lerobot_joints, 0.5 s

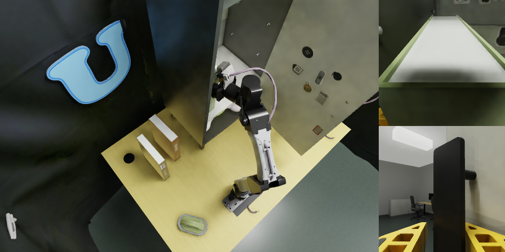R joints 66 57 54 61 -57 51, -39 -55 520, -64 61 47, 69 72 1, 29. L joints -23 79 113 -40 -31 -3, 358 255 542, 99 15 -8, 15 -99 0, 43. Camera -37 668 1264, 35 -29 -89, -64 -77 0
{"right_j1.pos": 65.8, "right_j2.pos": 57.4, "right_j3.pos": 53.9, "right_j4.pos": 60.5, "right_j5.pos": -56.5, "right_j6.pos": 51.2, "right_grip.pos": 31, "left_j1.pos": -22.7, "left_j2.pos": 78.7, "left_j3.pos": 113.5, "left_j4.pos": -40.3, "left_j5.pos": -30.5, "left_j6.pos": -3.1, "left_grip.pos": 46}

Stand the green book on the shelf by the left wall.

{"right_j1.pos": 65.8, "right_j2.pos": 57.4, "right_j3.pos": 53.9, "right_j4.pos": 60.5, "right_j5.pos": -56.5, "right_j6.pos": 51.2, "right_grip.pos": 31, "left_j1.pos": -21.5, "left_j2.pos": 76.0, "left_j3.pos": 109.1, "left_j4.pos": -38.8, "left_j5.pos": -29.6, "left_j6.pos": -2.5, "left_grip.pos": 0}
